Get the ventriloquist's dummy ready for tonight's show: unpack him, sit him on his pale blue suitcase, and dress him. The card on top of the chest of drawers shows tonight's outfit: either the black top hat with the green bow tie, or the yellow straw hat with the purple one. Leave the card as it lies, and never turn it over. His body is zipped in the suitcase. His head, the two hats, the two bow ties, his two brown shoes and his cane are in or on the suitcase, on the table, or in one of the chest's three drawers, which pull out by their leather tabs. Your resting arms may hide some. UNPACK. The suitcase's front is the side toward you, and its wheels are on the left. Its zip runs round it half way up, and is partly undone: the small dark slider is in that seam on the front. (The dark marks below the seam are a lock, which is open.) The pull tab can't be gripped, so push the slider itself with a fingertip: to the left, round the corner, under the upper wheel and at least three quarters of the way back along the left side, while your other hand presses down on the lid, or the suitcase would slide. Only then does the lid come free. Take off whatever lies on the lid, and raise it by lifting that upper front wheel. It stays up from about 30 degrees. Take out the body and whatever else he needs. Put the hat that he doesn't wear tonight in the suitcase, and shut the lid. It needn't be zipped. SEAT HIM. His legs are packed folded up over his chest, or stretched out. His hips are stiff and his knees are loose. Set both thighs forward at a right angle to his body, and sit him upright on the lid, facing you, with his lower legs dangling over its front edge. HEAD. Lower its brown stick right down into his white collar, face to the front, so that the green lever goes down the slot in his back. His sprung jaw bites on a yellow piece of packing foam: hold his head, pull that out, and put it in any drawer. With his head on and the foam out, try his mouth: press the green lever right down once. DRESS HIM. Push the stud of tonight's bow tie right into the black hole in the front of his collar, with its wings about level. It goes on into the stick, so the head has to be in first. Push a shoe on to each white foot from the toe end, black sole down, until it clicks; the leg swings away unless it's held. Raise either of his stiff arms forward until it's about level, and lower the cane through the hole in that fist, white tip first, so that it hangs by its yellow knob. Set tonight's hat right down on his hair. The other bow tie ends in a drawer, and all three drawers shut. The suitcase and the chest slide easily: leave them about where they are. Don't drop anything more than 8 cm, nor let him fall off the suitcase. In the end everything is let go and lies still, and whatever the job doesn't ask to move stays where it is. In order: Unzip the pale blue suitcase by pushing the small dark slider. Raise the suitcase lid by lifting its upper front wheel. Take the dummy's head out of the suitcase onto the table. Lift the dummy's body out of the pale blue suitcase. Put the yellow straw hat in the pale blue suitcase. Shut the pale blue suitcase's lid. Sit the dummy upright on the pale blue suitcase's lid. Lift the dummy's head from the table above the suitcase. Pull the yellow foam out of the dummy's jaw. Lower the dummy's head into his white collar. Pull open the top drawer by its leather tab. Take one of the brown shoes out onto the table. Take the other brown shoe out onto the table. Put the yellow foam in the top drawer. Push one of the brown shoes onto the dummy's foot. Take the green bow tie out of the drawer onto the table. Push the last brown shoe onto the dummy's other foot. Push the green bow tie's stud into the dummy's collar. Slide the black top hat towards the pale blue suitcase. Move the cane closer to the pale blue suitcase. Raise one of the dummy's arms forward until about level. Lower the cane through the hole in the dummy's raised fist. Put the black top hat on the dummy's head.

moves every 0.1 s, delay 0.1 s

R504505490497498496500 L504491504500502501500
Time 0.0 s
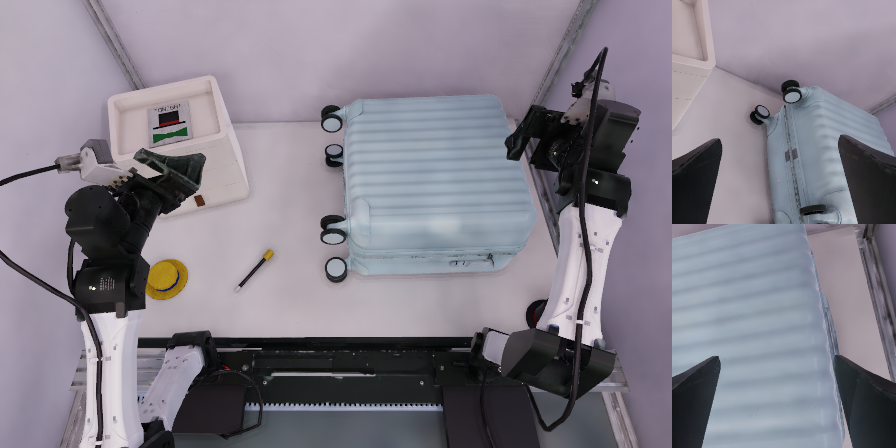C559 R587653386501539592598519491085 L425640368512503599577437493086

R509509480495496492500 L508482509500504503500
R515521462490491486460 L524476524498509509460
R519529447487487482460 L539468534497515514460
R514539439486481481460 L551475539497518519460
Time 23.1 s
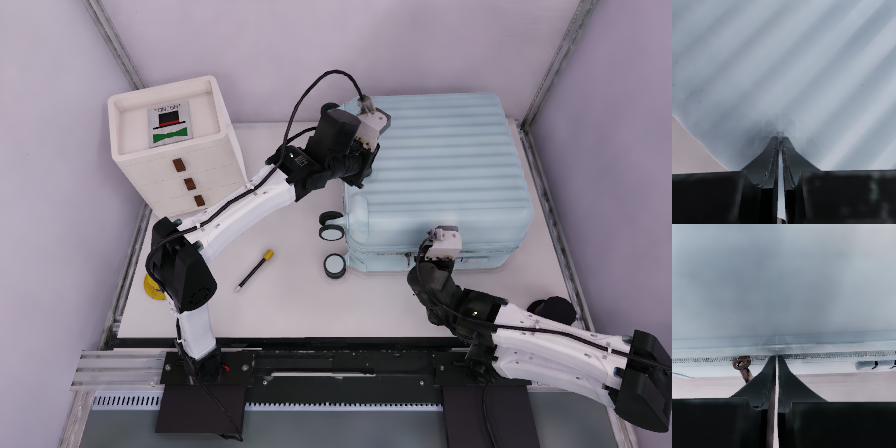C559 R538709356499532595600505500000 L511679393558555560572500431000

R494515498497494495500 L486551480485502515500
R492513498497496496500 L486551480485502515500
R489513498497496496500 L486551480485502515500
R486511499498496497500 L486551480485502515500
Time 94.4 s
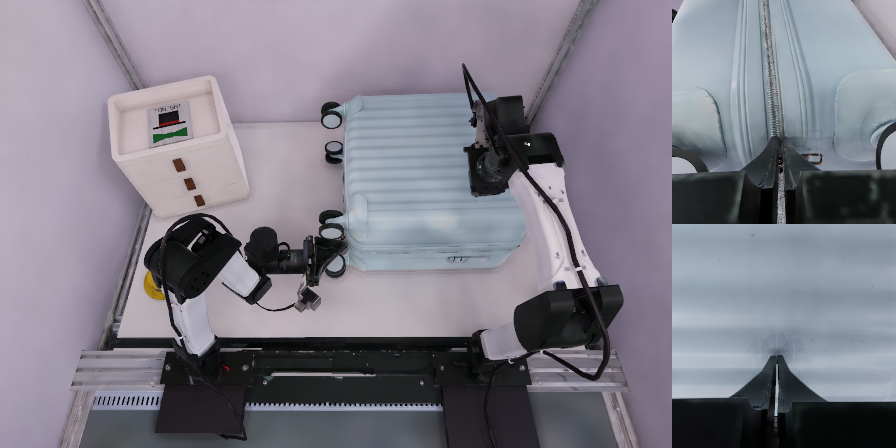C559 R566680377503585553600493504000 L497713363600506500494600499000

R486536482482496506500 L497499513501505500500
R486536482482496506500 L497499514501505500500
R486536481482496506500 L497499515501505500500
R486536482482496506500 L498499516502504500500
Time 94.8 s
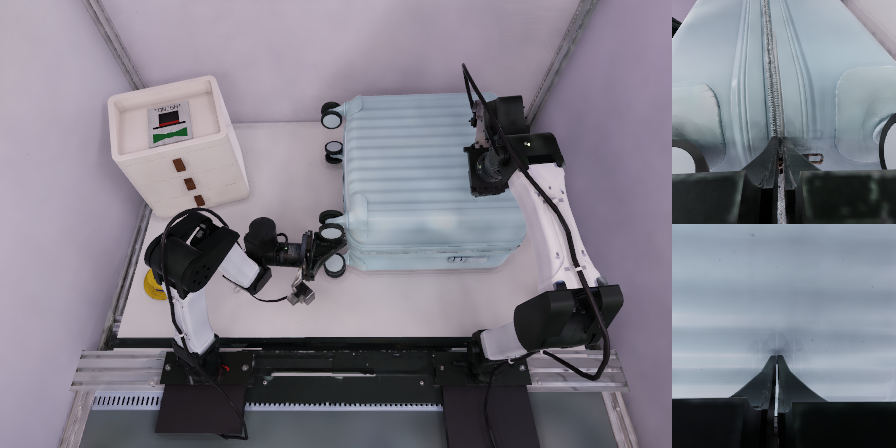C559 R566680377503585553600493504000 L496713364599506491494600500000

R486536482482496506500 L498499517502504500500
R486536481482496506500 L499500518502503500500
R486536481482496506500 L499499520501502500500
R486536481482496506500 L500499522
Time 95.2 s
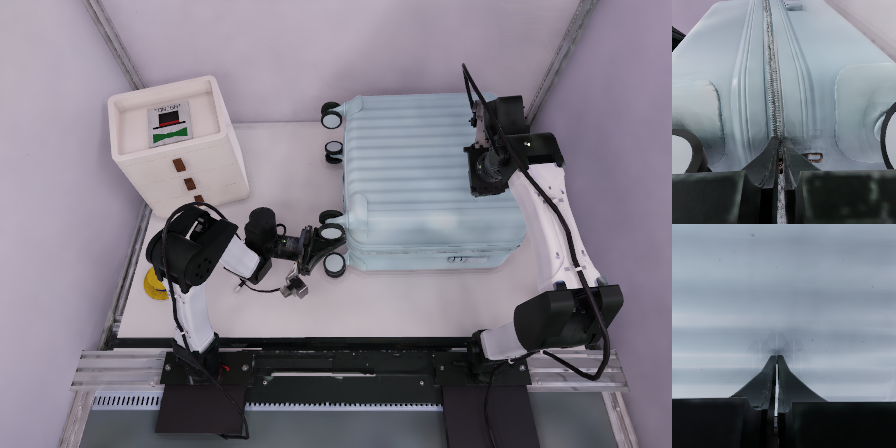C559 R566680377503585553600493504000 L495713365598505481495600500000

R486536482482496506500 L501499524501497500500
R486536482482496506500 L501499524502495500500
R486536482482496506500 L502499526502494500500
R486536482482496506500 L502499528502493501500
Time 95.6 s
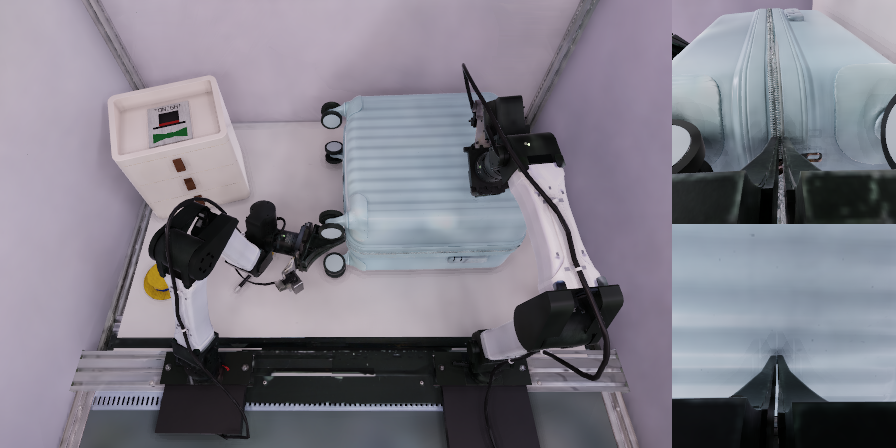C559 R566680377503585553600493504000 L495713366597503474497600500000

R486536482482496506500 L502498529502492501500
R486536482482496506500 L502499525502492501500
R486536482482496506500 L502500519502492501500
R486536481482496506500 L502500516502493501500
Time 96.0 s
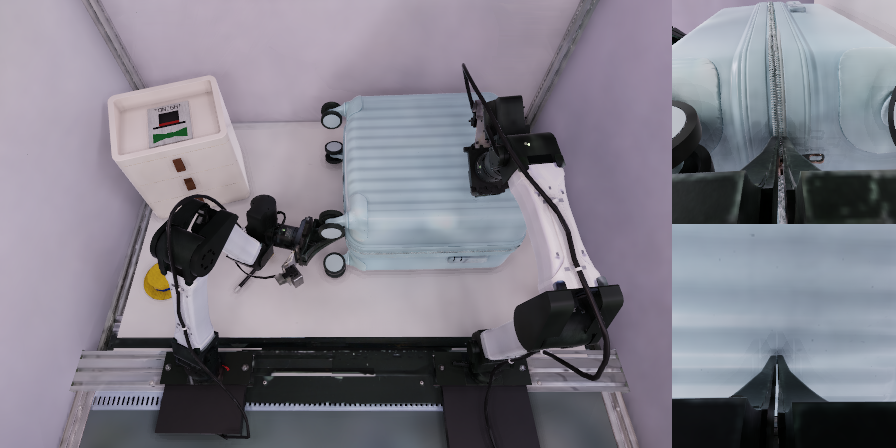C559 R566680377503585553600493504000 L495713369597503474497600500000

R486536481482496506500 L502500515502493501500
R486536482482496506500 L502500515501493501500
R486536482482496506500 L502500514501493501500
R486536482482496506500 L502500513501493501500
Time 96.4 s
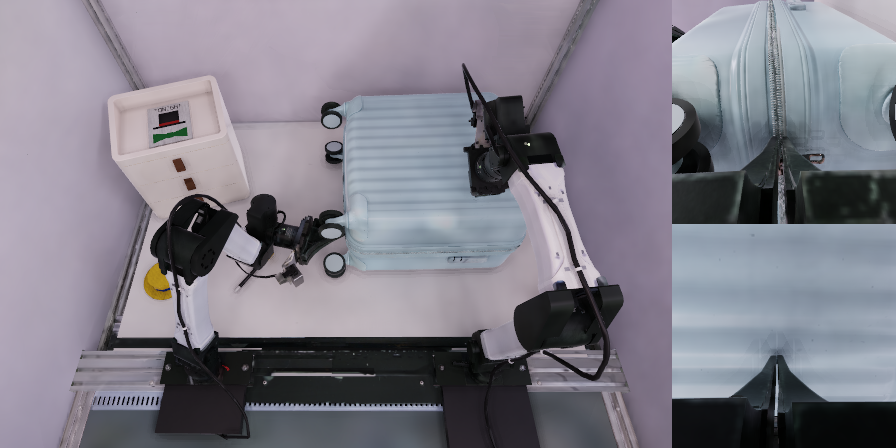C559 R566680377503585553600493504000 L495713370597503474497600500000

R486536482482496506500 L502500513501493501500
R486536482482496506500 L502500515501493501500
R486536482482496506500 L502500516501493501500
R486536481482496506500 L502500520501493501500
R486536482482496506500 L501500522501494500500
R486536482482496506500 L501500523501494500500
R486536481482496506500 L501500522501495500500
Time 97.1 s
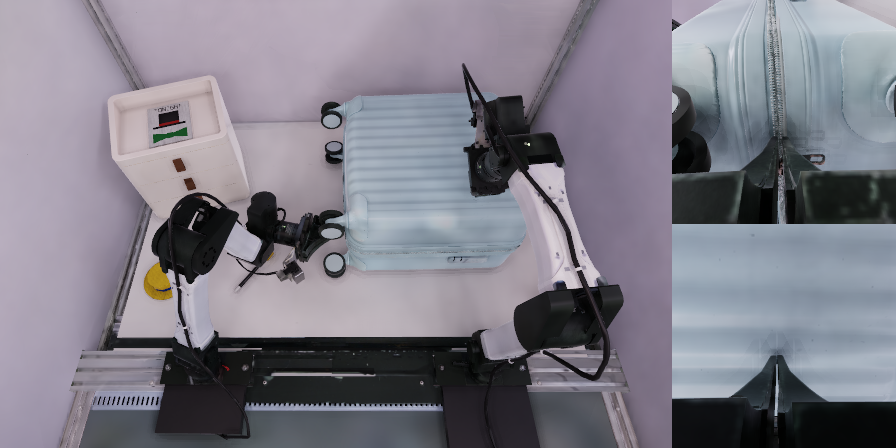C559 R566680377503585553600493504000 L495713373597503476497600501000

R486536482482496506500 L501499520500495500500
R486536481482496506500 L501499519500495500500
R486536481482496507500 L501499519499496500500
R486536481482496507500 L501499519499496500500
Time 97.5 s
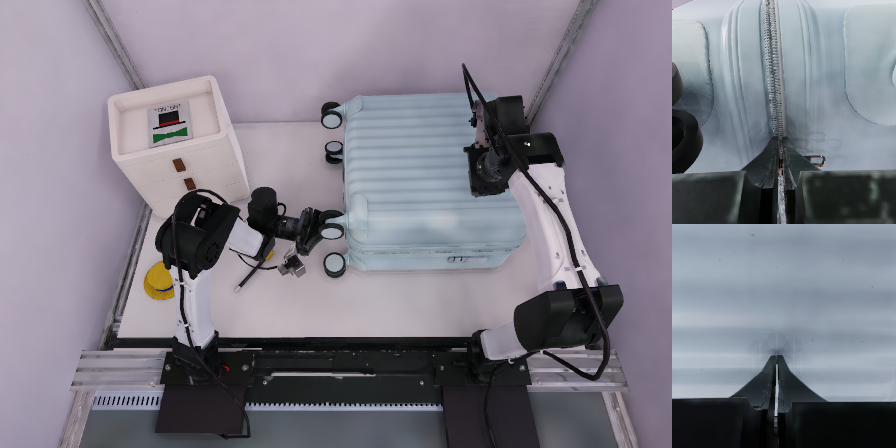C559 R566680377503585553600493504000 L495713377597502477498600503000

R486536482482496507500 L501499519499496500500
R486536482482496507500 L501499517498496500500
R486536481482496507500 L501499514498496500500
R486536481482496507500 L501499514498496500500
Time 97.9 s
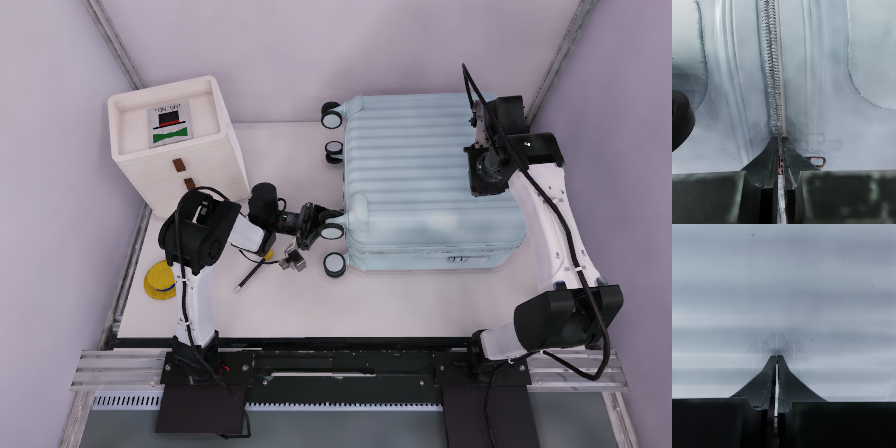C559 R566680377503585553600493504000 L495713381597502477499600503000

R486536481482496507500 L501499515498496500500
R486536481482496507500 L501499515499496500500
R486536481482496507500 L501499512499496500500
R486536481482496507500 L500499509499497500500
